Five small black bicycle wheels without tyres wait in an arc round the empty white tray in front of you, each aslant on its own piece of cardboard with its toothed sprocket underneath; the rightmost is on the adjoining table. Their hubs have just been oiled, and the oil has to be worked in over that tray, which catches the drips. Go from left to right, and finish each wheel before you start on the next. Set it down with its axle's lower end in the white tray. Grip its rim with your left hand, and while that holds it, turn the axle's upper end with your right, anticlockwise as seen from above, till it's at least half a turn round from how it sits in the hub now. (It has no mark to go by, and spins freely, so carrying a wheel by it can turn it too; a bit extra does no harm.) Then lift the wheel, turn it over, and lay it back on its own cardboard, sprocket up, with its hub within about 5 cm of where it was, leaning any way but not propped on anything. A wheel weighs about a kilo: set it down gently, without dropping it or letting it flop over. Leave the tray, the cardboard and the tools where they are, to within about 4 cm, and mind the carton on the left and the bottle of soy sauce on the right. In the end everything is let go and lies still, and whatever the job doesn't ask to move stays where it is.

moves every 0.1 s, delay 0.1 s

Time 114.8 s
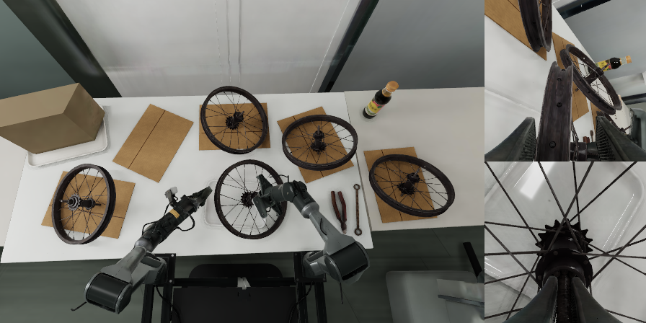C570 R524767311456589512454467582009 L476753318563530571547412495044

R496489506504502503492 L493479532497483500500
R496488507504502503492 L495481527496485501500
R495483507505502504492 L493479526495486501500
R495478508505502504492 L490476526494486502500
R494473509506502504492 L489472529493486502500
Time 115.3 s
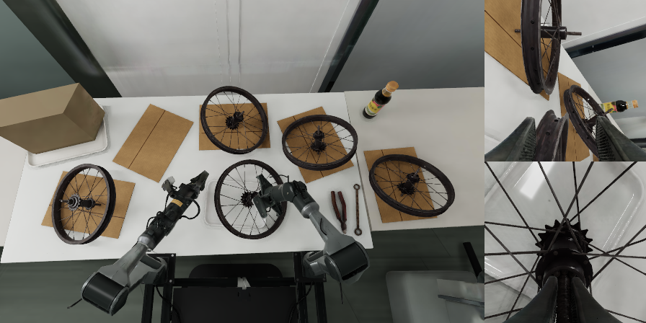C570 R524767311456589512454467582009 L472746330546532583547412508044

R494473509506502505492 L493479520495491502500
R495456509507503505492 L497471519493495500500
R495438509508503505492 L499461523490497499500
R491425512516505506492 L500449529488500497500
R486416517524507507492 L499447530487503496500
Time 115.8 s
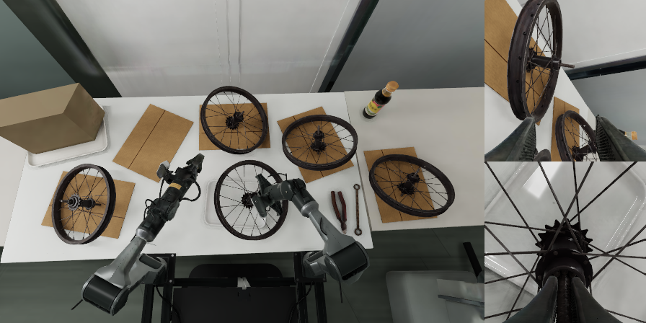C570 R524762310459591509452470582009 L470730341536539585544413521044

R488430517523507508492 L502469517490505497500
R488439519523508510492 L506478514492509495500
R488444521525508511492 L508480517492511494500
R487445523525508512492 L509478518493512493500
R485440527530508515492 L512476519495515490500
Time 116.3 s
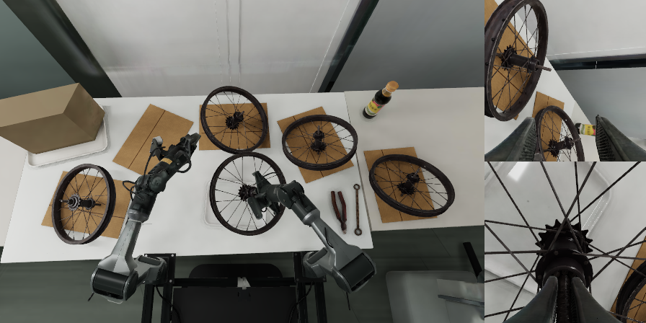C570 R520751312461589525453458578009 L469715351545544578538412528044

R483435531533508517492 L513478521496517487500
R483431534536507519492 L513480523497519484500
R484427537537507521492 L513481522499519483500
R487431530531505519492 L510488512500514488500
R489428532532504520492 L509489510501514488500
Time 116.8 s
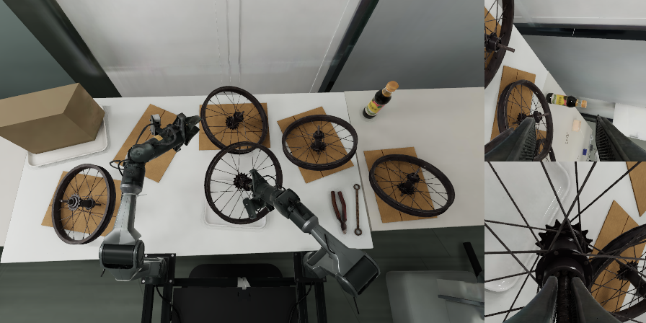C570 R516748318458578546460439568009 L472707362567535566525406525044

R491431526528503518492 L507493505501510492500
R490427529531503520492 L506490508502513489500
R491427525529502519492 L506493504502510492500
R490428520525501518492 L505494501501508495500
R490429516522500517492 L504497497501505498500
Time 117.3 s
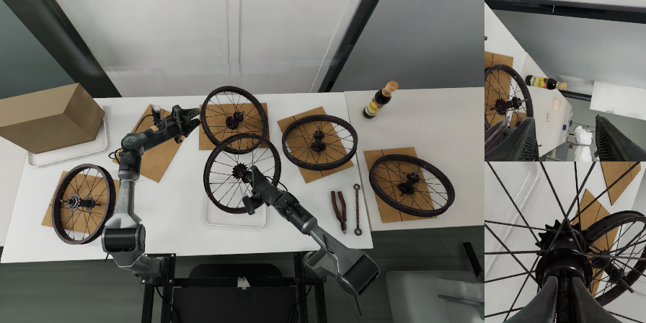C570 R515746324456569558465428560009 L473704366577525558516403521044

R491425524528500519492 L504495500502508495500
R492426523527500519492 L504496500501507495500
R492426521526500519492 L504497499501506496500
R492428517523500517492 L504497497501504498500
R492424524528500519492 L504494500502508494500
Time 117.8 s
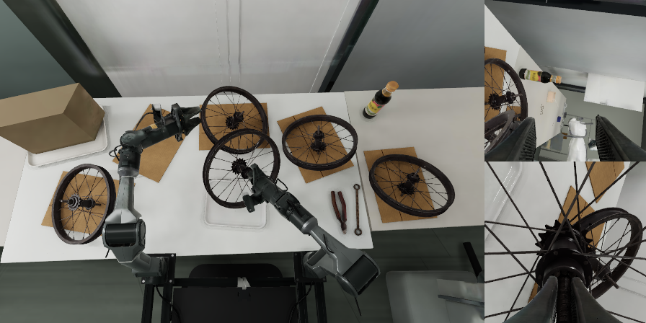C570 R515745327454564562468423555009 L474704367580521555513403519044

R493425523527500519492 L503495500501507495500
R492425519526500518492 L503496499501506496500
R491426514523499517492 L503497497501504498500
R491427511521499517492 L503497496501504499500
R490429509520498517492 L503497497501503499500
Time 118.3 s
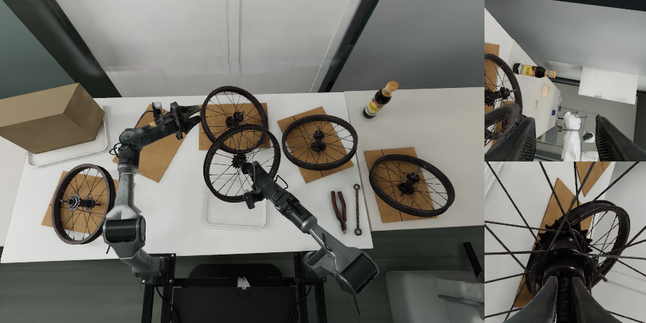C570 R515744331454558567470419550009 L474703368583518553510402518044

R491422520527497519492 L503497498501505497500
R492425519527497518492 L502498498501504498500
R493426525531497519492 L501498500501504497500
R493431528532493517492 L501499500501503498500
R494433532533490517492 L501498499
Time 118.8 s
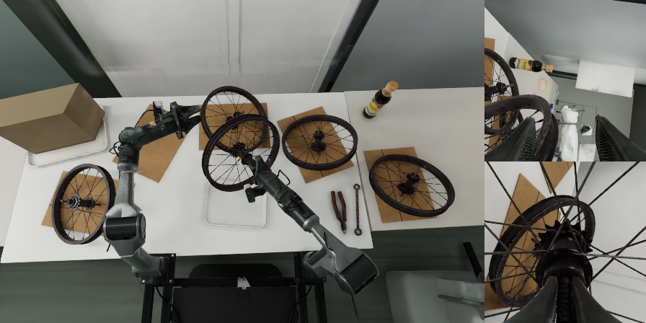C570 R515735337449542575479409536009 L474703368585515550508402517044

R494435533529486517492
R492434530527482515492 L501499499
R490438518522483513492
R489435512520480512492
R490435510519480511492
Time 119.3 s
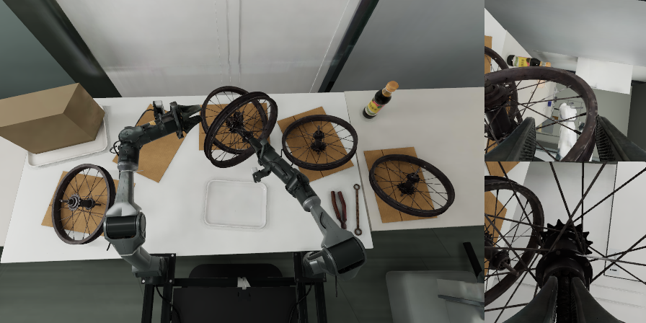C570 R516727354437519575484402512009 L474702368586514549507402516044

R492438508516481510492
R493442504514481509492
R494447501511482508492
R495451498509483508492
R496455496507487508492
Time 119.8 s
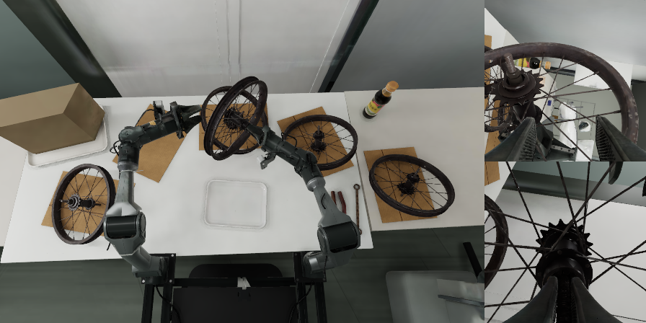C570 R514718361422510561486401498009 L475702368586514548507402516044

R496457495506489508492
R497457494505490508492
R497457495505490508492
R499458495505492509492
R499458495504494509492
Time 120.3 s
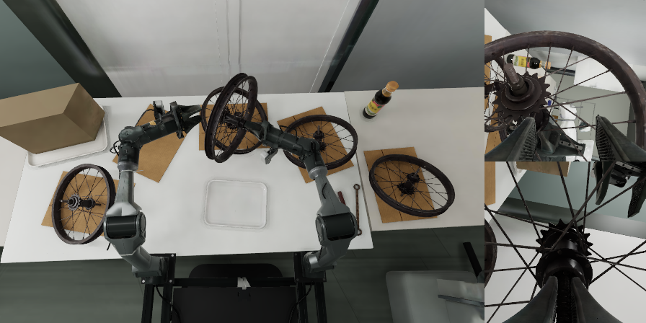C570 R511714362411510545485401492009 L475703368586514548507402516044

R499459495504495509492
R501461496503498509492
R503463496503500510492
R504464497503502511492
R504465499503502511492
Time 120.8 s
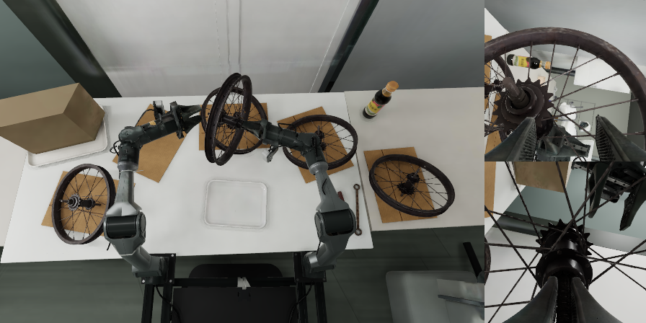C570 R510713360408511538484402490009 L475703368586514548507402516044

R505465499503503511492
R505465499503503511492
R504467499503503510492
R503470499503502509492
R502477499502501507492
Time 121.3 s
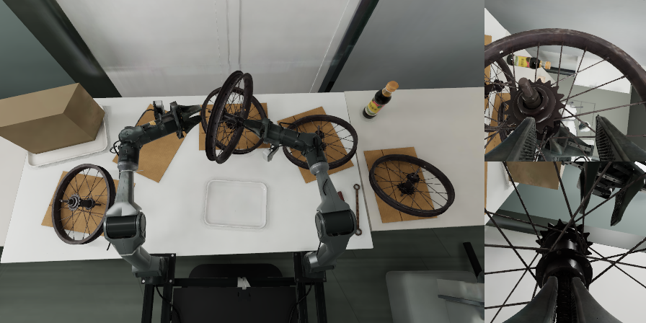C570 R510709361408507539488401489009 L475703368586514548507402516044

R501486499501501504492
R500495500
hold
R499504501
R500504501
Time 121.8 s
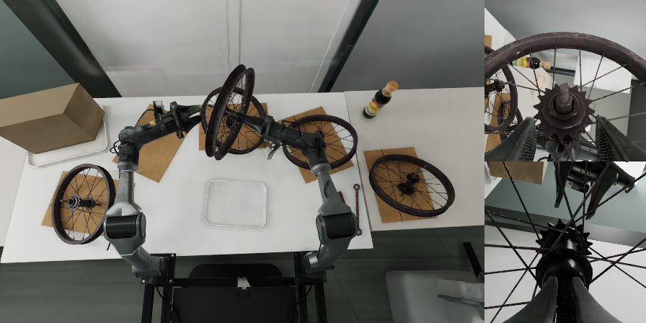C570 R511703360408501540493401488009 L475703368586514548507402516044

R500504501
R500503501
R500503501
R499503501
R500503501
R500503501
R500502501
R500502501
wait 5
L509502504
L517503508499499499500
L522504511
L523504512
